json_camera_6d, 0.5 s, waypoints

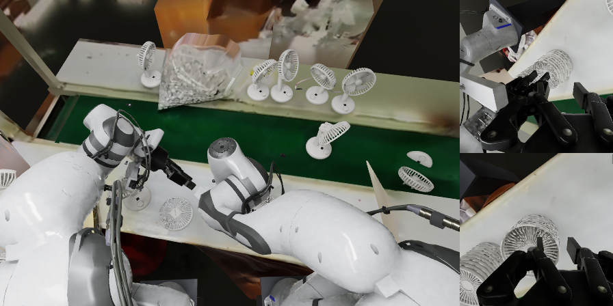R 26 175 910, 13 55 83, -72 -52 46, 42. L -128 95 853, 69 58 43, -33 -28 90, 50. Camera 1052, 0 -47 -88
{"right": {"position": [0.026, 0.175, 0.910], "rotation": [-0.684, 0.653, -0.326, -0.718, -0.524, 0.458], "gripper": 0.042}, "left": {"position": [-0.128, 0.095, 0.853], "rotation": [-0.647, 0.762, -0.001, -0.330, -0.278, 0.902], "gripper": 0.050}}

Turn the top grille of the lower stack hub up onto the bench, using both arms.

{"right": {"position": [0.153, 0.218, 0.883], "rotation": [-0.714, 0.618, -0.328, -0.665, -0.453, 0.593], "gripper": 0.002}, "left": {"position": [-0.017, 0.105, 0.979], "rotation": [-0.691, 0.670, -0.272, -0.074, 0.308, 0.948], "gripper": 0.050}}
